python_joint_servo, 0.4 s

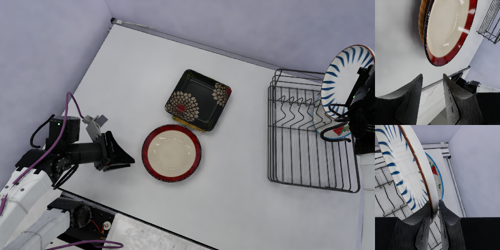R joints 6 111 117 -40 29 -5, 519 -333 306, 78 -41 -48, -26 -90 35, 10. L joints 9 59 30 -35 42 -36, 206 211 101, 45 -61 -66, 38 -53 75, 29. Camera 155 -5 774, 31 11 -94, 33 -94 0
right.servo_j([0.111, 1.932, 2.037, -0.696, 0.508, -0.095])
right.gripper.move(0.010)
left.servo_j([0.162, 1.025, 0.531, -0.604, 0.737, -0.630])
left.gripper.move(0.029)

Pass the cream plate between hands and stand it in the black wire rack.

right.servo_j([0.110, 1.935, 2.042, -0.708, 0.498, -0.098])
right.gripper.move(0.000)
left.servo_j([0.137, 1.047, 0.458, -0.496, 0.738, -0.761])
left.gripper.move(0.030)
